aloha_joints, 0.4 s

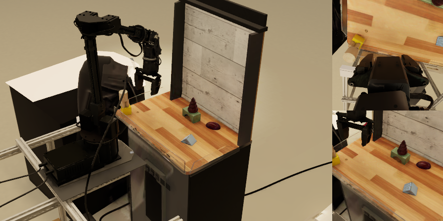R joints 24 -1 27 2 74 7, 225 107 121, -16 -6 -99, 26 -96 2, 52. Camera -432 -883 775, 51 68 -53, 80 -60 0
[0.418, -0.012, 0.469, 0.039, 1.285, 0.127, 1.00]

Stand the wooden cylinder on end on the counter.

[0.631, -0.064, 0.510, 0.035, 1.194, 0.175, 1.00]
